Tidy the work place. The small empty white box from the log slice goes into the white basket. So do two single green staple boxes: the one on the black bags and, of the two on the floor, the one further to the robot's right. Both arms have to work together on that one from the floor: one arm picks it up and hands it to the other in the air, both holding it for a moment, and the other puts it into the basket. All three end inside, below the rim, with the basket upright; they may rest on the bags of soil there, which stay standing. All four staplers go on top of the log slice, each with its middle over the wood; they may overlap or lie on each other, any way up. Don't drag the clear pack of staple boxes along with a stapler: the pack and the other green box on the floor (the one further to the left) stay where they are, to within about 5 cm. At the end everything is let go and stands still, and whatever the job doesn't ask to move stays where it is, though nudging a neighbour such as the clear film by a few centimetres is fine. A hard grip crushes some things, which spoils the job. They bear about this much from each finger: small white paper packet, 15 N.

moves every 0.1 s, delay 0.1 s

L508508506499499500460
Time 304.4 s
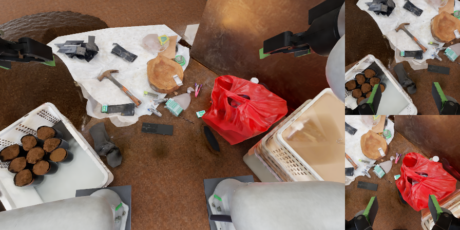C567 R571583325493588548599502510088e572537174 L425584313495589546599500510087e456536166

L515515512498498499460
L531530525496497499460
L544541537495496498472
L557554548493495497487
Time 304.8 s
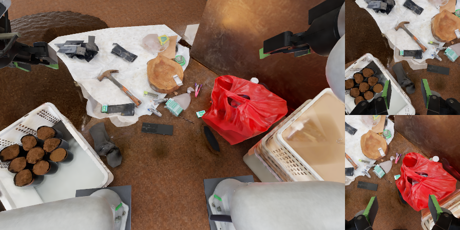C567 R571583325493588548599502510088e572537174 L429588315494589544599501513050e456533169

L564562555492495496500
L567566559491495495500
L568567561490494495500
L568565562490494494500
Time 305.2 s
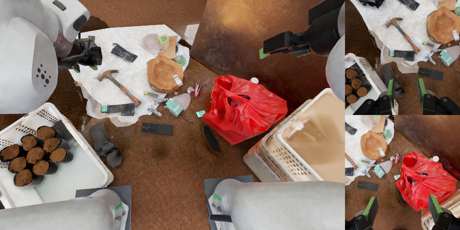C567 R571583325493588548599502510088e572537174 L447606327493592538598500518042e455520188

L569563564490494494500
L568563565490494494500
L564563566490493495500
L563564567491493496500
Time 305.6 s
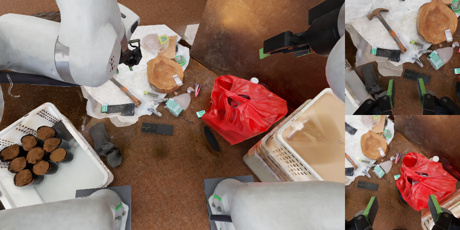C567 R571583325493588548599502510088e572537174 L468625342494596529597498524042e455511220

L563564568491493495500
L565566568492494494500
L565567567492494494500
L563572563491493495500
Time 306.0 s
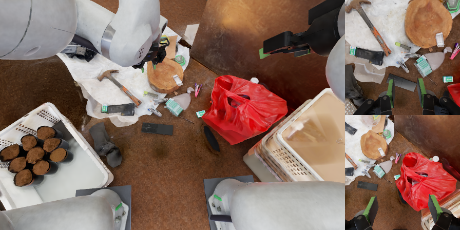C567 R571583325493588548599502510088e572537174 L486643358497598520595497531042e452516254

L561576560491493497500
L555581556491493499500
L551585554491494499500
L543585549492494500500
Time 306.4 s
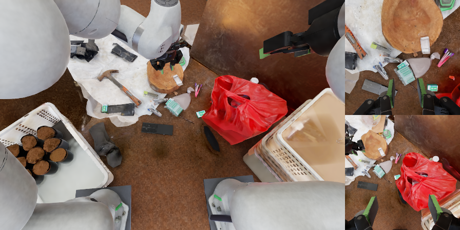C567 R571583325493588548599502510088e572537174 L504665372502599510592495538042e453534282

L537583545493494500500
L529571539495495500500
L524558533496496500500
L515534525498497501500
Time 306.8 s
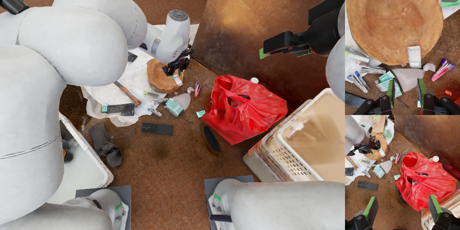C567 R571583325493588548599502510088e572537174 L515690381503600502590496542042e460556298

L508514518
L503500512
L500494508
L499493506
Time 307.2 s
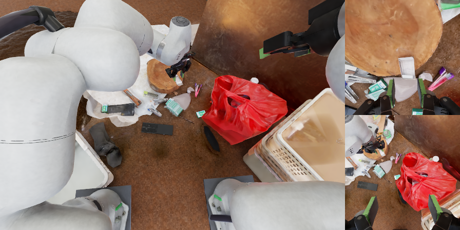C567 R571583325493588547599502510088e572537174 L518697386504600501590496544042e463567302

L499495504
L500496502
L500498500
hold
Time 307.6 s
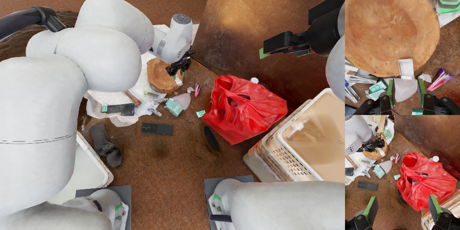C567 R571583325493588547599502510088e572537174 L518696387502600501590497544042e463567301

hold
hold
hold
hold
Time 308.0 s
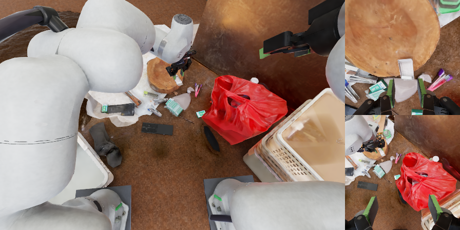C567 R571583325493588547599502510088e572537174 L518696387502600501589498545042e464567301

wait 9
L501507499500499500500
L502514499500497499500
L503524499500496499500
L505532501501495499500
L506535503501496499500
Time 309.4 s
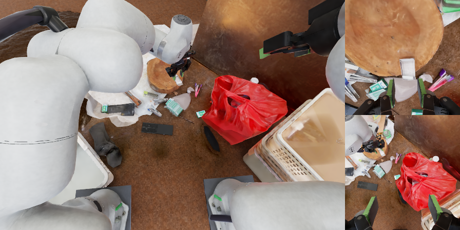C567 R571583325493588547599502510088e572537174 L518697386502600500589498546042e464567301

L508534505502496499500
L509528508503497498500
L509522511503498498500
L508517512503498498500
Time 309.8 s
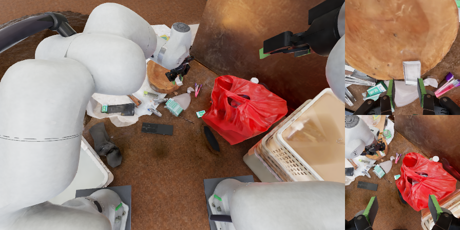C567 R571583325493588547599502510088e572537174 L518704384502600499588499548042e465570302

L507513512503499499500
L507511512503499499500
L507511511503499499500
L507511510503499499500
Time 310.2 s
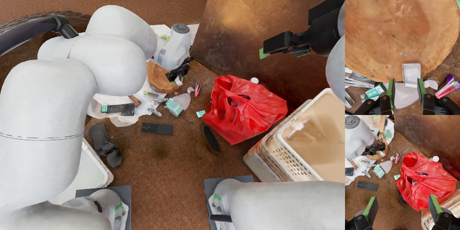C567 R571583325493588547599502510088e572537174 L518705384502600500587499548042e465572302

L507511510
L507511509
L505509506
L503505504
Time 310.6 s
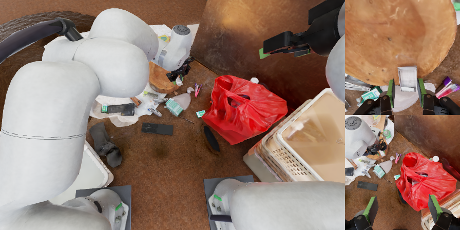C567 R571583325493588547599502510088e572537174 L519707386503600501587497549042e466574303

L500501503
L498497501
L498496500
L498497499499500500487
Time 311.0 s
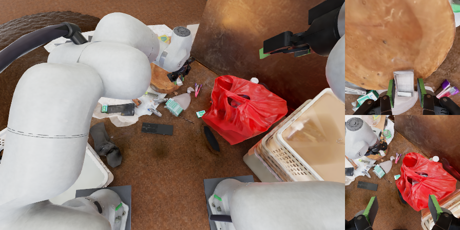C567 R571583325493588547599502510088e572537174 L520709387503600502587496549042e467576303

L498497498499500500487
L498497497499500500488
L498498497
L498498497
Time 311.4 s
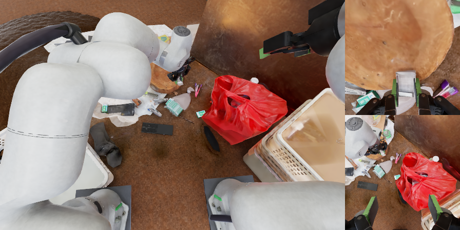C567 R571583325493588547599502510088e572537174 L520709387503600502587496549030e467576303

L498498497
L498498497
L498498497
L498498497
L499498497
L500496497
L501494497
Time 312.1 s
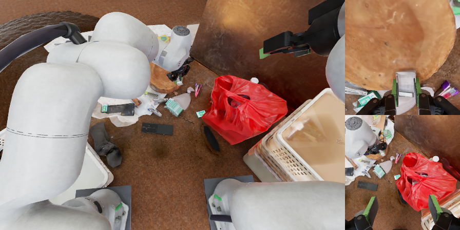C567 R571583325493588547599502510088e572537174 L519708387503600502587496550030e467576303

L501487497
L501480497
L500469497
L500460496
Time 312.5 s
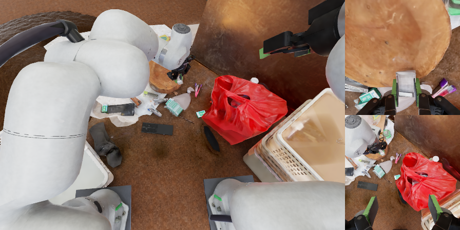C567 R571583325493588547599502510088e572537174 L519705388503600502587496550030e466574303

L500459495
L500461494
L500475493
L500488493
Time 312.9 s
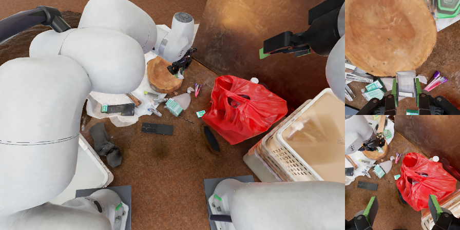C567 R571583325493588547599502510088e572537174 L519693388502600502587497549030e465566301

L501498494
L502503495
L502503497
L503502499
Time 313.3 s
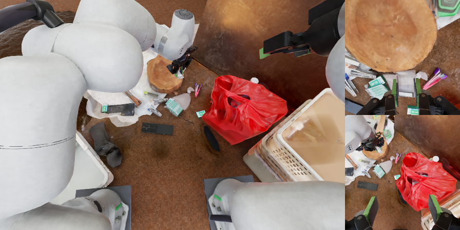C567 R571583325493588547599502510088e572537174 L519691387502600501587498550030e465563300

L502500501
L502500502
L502500503
L502500502
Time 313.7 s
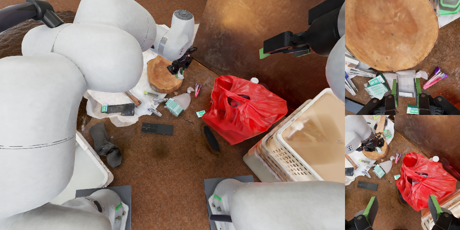C567 R571583325493588547599502510088e572537174 L519692386503600501586497550030e465563300

L501500502
hold
hold
hold
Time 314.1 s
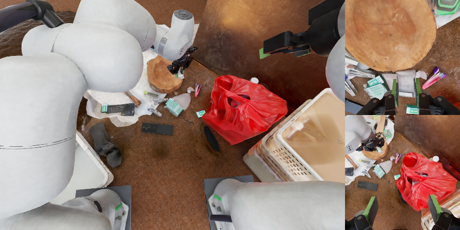C567 R571583325493588547599502510088e572537174 L520691387503600501587497550030e464563300

R497511505499501500460 L489497493
R493523509497502499460 L477493485
R486545518495503498460 L454485469
R479563527493505498468 L435475455
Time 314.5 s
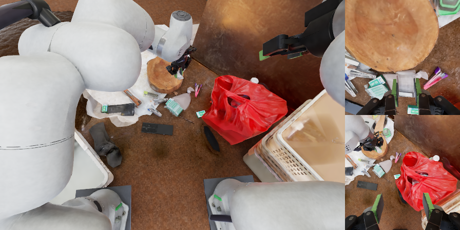C567 R571586326494588546599502510064e572535177 L517692385504600502587496549030e463561299

R474580534490506497482 L418466442
R470591539488507497493 L408460432499500502500
R468596542487507498500 L405457426
R468598544487507498500 L407457423
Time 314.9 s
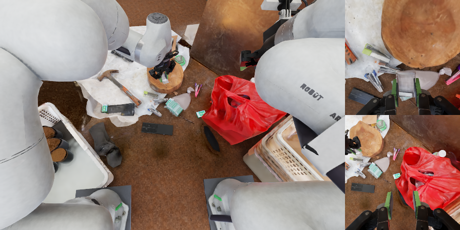C567 R564607333499592540600499504039e569523193 L495686373504600502587496550030e452546292

R468598544487507498500 L409458423
R469596546487507498500 L411460425500500502500
R473595549487507497500 L412463427
R475596551487507497500 L413466429
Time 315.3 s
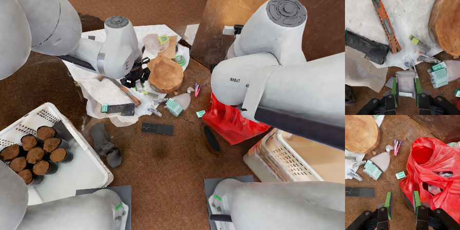C567 R554636343504596528600496498039e564511229 L466676353504600500587497550030e441528276

R478598552488507498500 L413471431
R480599552489508498500 L413475432501501503500
R485601552489508498500 L412481434501501503500
R489602551489507497500 L413484436501501503500
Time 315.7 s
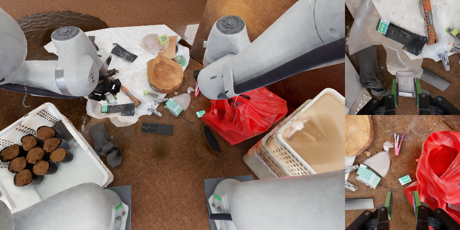C567 R547664354509599514599492492039e564518268 L438670332504600499587497550030e437517259

R495598548490506496500 L412488438502501503500
R498593545490506495500 L412490439502500503500
R500577539492505495500 L412491440502500503500
R501562534494505495500 L412492441
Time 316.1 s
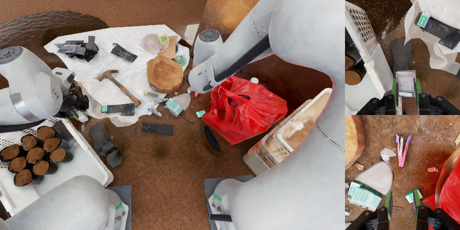C567 R545693365510599502599490487039e562537296 L410669312502600499587498550030e436513247

R502536524496503496500 L412492443
R502516515498502497500 L413492445
R502501509499502497500 L420499451
R502493504 L426506458
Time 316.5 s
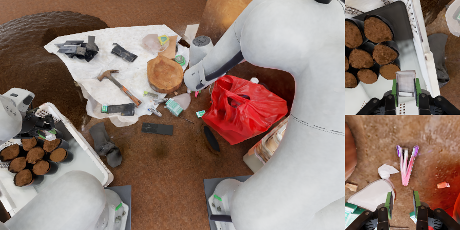C567 R545708372512599498598488485039e561552306 L384668292501600500586499550030e431513242

R502492501 L438522470
R502493500 L448540480
R502494499 L460557490
R502494499 L469568496
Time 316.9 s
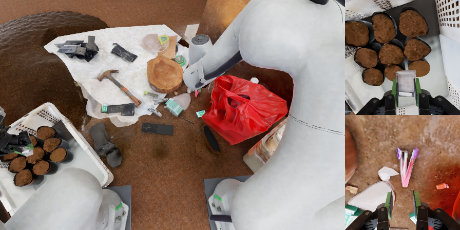C567 R545707373514599497598486485039e560552306 L366673278499600502586500550030e421516242

R501496499 L475565500
R501498498 L479558503
R501499498 L483544506
R500501497 L486531508
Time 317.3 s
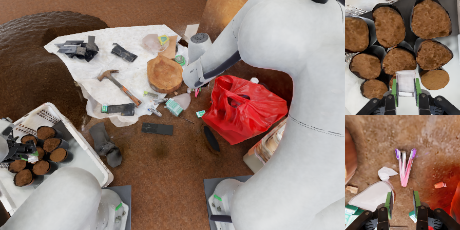C567 R545706373515599497598485484039e560551306 L363688275500600501586500550030e408524249

R500501497 L489519509
R500501497 L491510509
R500501497 L492505509500501501513
R500500498 L492503509500501501513
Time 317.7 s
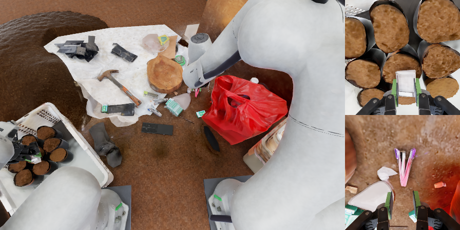C567 R545706373515599497598485484039e560551306 L361694275501600500586499550030e402529252

L493503508500501501512
L494503507
L497491505
L499477503
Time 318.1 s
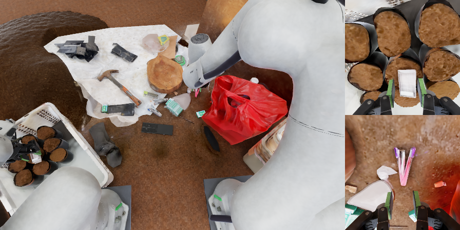C567 R545706372515599497598485484039e560551306 L359693277499600501587500550043e403528253

L501450500
L502423497
L503410496
L506406494
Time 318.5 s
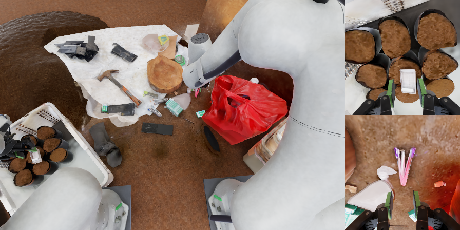C567 R545706372515599497598485484039e560551306 L357685279500600501587500549043e408524250

L512430491
L515458487
L515481486
L512495487
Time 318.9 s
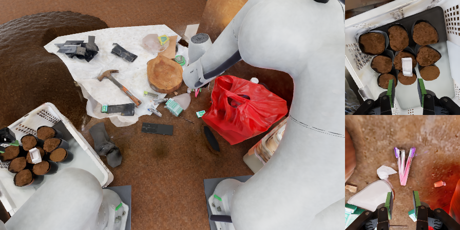C567 R545705372515599497598485484039e560551305 L357665280499600503587499549043e423515240

L509498489497499499500
L506497490
L505496492
L504495495
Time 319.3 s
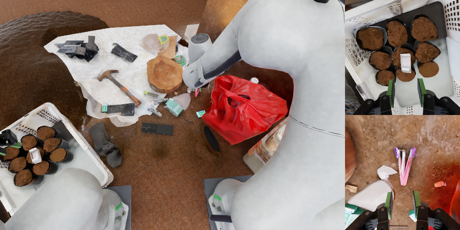C567 R545705372514599497598485484039e560551305 L358666278500600501587499549043e424514239

L503494497
L502494499
L501495499
L501497500
